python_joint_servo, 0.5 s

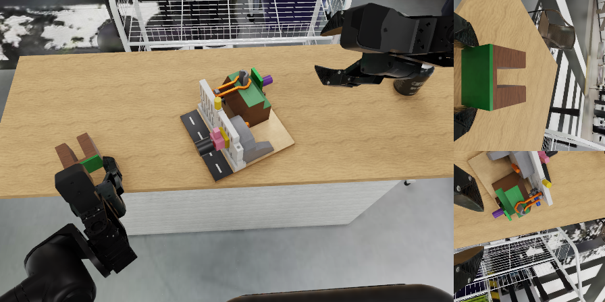R joints -77 -57 58 -130 -27 67 39, 539 -129 388, 61 40 -68, 78 -19 60, 51. L joints -2 63 -41 -128 70 -4 77, 460 341 143, 79 42 -44, 47 -88 0, 70. Camera 136 55 827, 45 -2 -89, -5 -100 0
right.servo_j([-1.349, -1.000, 1.014, -2.274, -0.479, 1.168, 0.686])
right.gripper.move(0.051)
left.servo_j([-0.034, 1.102, -0.715, -2.233, 1.226, -0.074, 1.347])
left.gripper.move(0.070)

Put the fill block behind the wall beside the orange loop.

right.servo_j([-0.846, -1.230, 0.680, -2.301, -0.783, 0.969, 0.216])
right.gripper.move(0.064)
left.servo_j([-0.098, 0.964, -0.758, -2.178, 0.758, -0.071, 1.143])
left.gripper.move(0.029)
